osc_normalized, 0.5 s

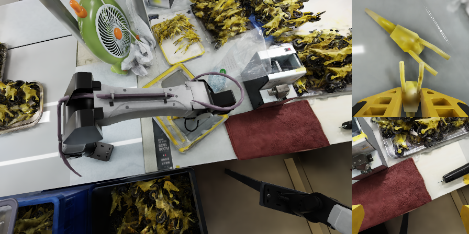R 280 -443 303, 47 -1 -88, 0 -100 1, 94. L 254 7 17, 30 10 -95, 29 -96 -1, 16. Camera 78 2 540, 24 13 -96, 23 -97 -7

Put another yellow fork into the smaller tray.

[0.000, 0.000, 0.000, 0.000, 0.000, 0.000, -1.00, 0.157, -0.024, 0.376, -0.097, -0.104, -0.115, 1.00]
